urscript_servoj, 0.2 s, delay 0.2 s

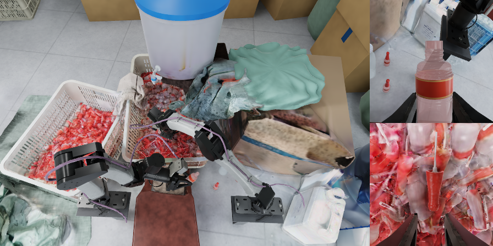R joints 51 158 130 -54 18 -22, 381 66 298, 33 -8 -94, 90 -29 34, 25. L joints -66 90 17 48 25 -14, 78 -28 443, -6 -92 -39, -91 -11 39, 30. Camera -164 -1 1324, 50 0 -86, 3 -100 2
servoj([0.8952, 2.7582, 2.2682, -0.9341, 0.3153, -0.3899]) # right
rq_move(184) # right
servoj([-1.1566, 1.5790, 0.2974, 0.8401, 0.4392, -0.2430]) # left
rq_move(171) # left

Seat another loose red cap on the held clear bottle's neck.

servoj([0.8906, 2.7660, 2.2305, -0.8636, 0.3416, -0.3905]) # right
rq_move(186) # right
servoj([-1.1566, 1.5811, 0.2974, 0.8401, 0.4392, -0.2431]) # left
rq_move(255) # left
